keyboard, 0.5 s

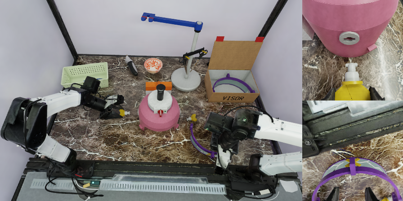R 279 748 259, -3 100 -1, -94 -2 33, 34. L -147 768 452, 78 63 0, 1 -1 -100, 42. Camera 863, 0 83 56, 100 0 0

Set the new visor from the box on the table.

R> d11 r16 w32 i3 e20 j5 x1 L> x10
